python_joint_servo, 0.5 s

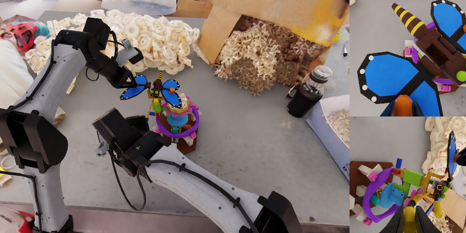R joints 57 86 73 -34 35 -65, 298 50 237, 79 16 -60, 56 22 80, 12. L joints -6 118 126 -73 26 34, 466 110 244, 33 -48 -81, -73 -68 10, 16. Camera -48 -95 761, 60 7 -80, 12 -99 0
right.servo_j([0.992, 1.497, 1.273, -0.591, 0.606, -1.133])
right.gripper.move(0.012)
left.servo_j([-0.097, 2.065, 2.198, -1.267, 0.460, 0.586])
left.gripper.move(0.016)

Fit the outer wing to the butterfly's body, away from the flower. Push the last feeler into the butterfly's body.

right.servo_j([0.973, 1.500, 1.275, -0.544, 0.578, -1.178])
right.gripper.move(0.000)
left.servo_j([-0.093, 2.072, 2.209, -1.271, 0.456, 0.586])
left.gripper.move(0.000)
